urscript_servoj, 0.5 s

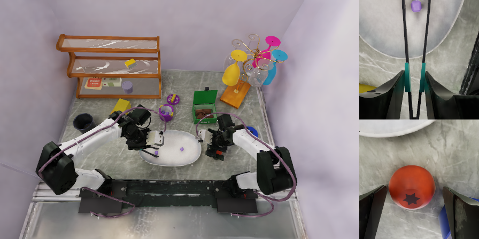R joints 15 77 36 -38 -18 -65, 201 -226 21, 8 36 -93, 99 -15 2, 85. L joints -38 77 57 -59 12 51, 179 151 106, -1 -29 -96, -100 1 1, 27. Camera -156 5 976, 48 -4 -87, 0 -100 5
servoj([0.2619, 1.3481, 0.6285, -0.6664, -0.3225, -1.1332]) # right
rq_move(13) # right
servoj([-0.6649, 1.3462, 0.9889, -1.0364, 0.2118, 0.8984]) # left
rq_move(179) # left

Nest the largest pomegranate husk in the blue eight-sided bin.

servoj([0.2636, 1.3419, 0.6170, -0.6664, -0.3123, -1.1259]) # right
rq_move(11) # right
servoj([-0.6672, 1.3586, 1.0002, -1.0454, 0.1937, 0.9076]) # left
rq_move(186) # left
